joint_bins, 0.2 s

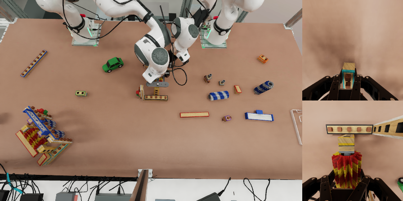R joints 61 48 -13 -74 21 110 42, 398 59 113, -24 0 -97, -2 -100 0, 69. L joints -42 20 -21 -143 -78 176 -73, 253 121 27, -1 -32 -95, 100 -1 -1, 32. Camera 839 24 935, -32 0 -95, -1 100 0

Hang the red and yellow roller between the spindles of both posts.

128 128 128 128 128 128 128 85 128 128 129 128 130 128 127 0
